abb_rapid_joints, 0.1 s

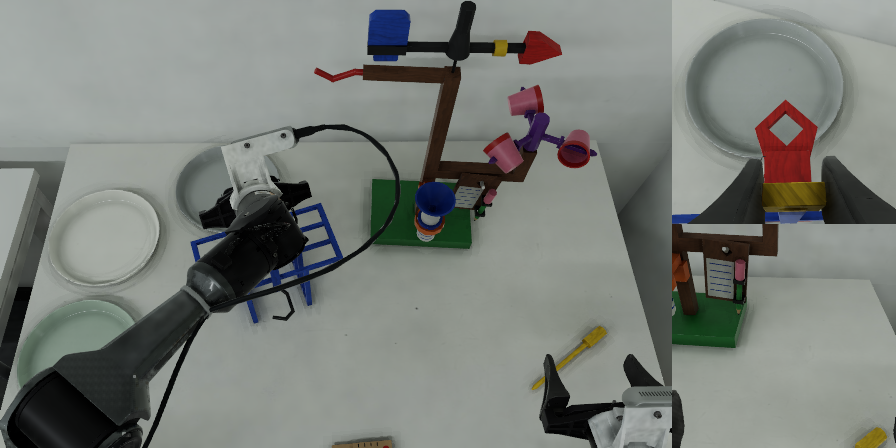R joints -4 14 -14 10 23 -11, 190 -295 212, 94 -2 -34, -1 -100 2, 87. L joints -38 105 -90 43 57 -74, 441 122 205, 67 23 -71, 33 -95 0, 22. Camera -12 5 912, 50 0 -87, 0 -100 0
T_ROB_R: MoveAbsJ [-4.1,13.9,-13.7,10.4,23.4,-11.2], vmax, fine, tool0;
T_ROB_R: g_MoveTo 87.3;
T_ROB_L: MoveAbsJ [-37.6,105.5,-89.5,42.7,56.6,-74.4], vmax, fine, tool0;
T_ROB_L: g_MoveTo 22.0;

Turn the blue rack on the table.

T_ROB_R: g_MoveTo 88.3;
T_ROB_L: MoveAbsJ [-37.6,105.2,-89.8,43.7,57.2,-74.3], vmax, fine, tool0;
T_ROB_L: g_MoveTo 11.4;
